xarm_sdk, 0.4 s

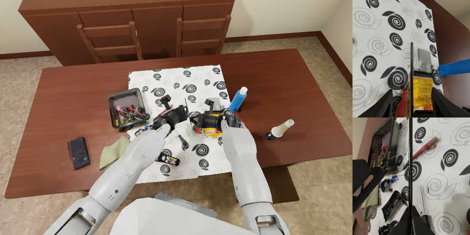R 530 112 131, 13 84 -53, 47 -52 -71, 3. L 545 168 170, 81 -20 -56, 26 -73 64, 46. Base. Head 17 63. Camera 139 76 920, 43 13 -89, 30 -95 0
right.set_servo_cartesian([529.7, 112.4, 131.2, -126.6, -27.6, 10.1])
right.set_gripper_position(27)
left.set_servo_cartesian([544.5, 168.0, 169.8, 131.3, -32.3, 50.8])
left.set_gripper_position(432)
base.move(0.0, 0.0, 0.0)
head.move(17.3, 63.2)

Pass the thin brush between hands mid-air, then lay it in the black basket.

right.set_servo_cartesian([529.5, 112.5, 131.4, -126.4, -27.5, 10.1])
right.set_gripper_position(0)
left.set_servo_cartesian([553.8, 173.8, 161.3, 131.9, -32.6, 51.0])
left.set_gripper_position(424)
base.move(0.0, -0.1, 0.0)
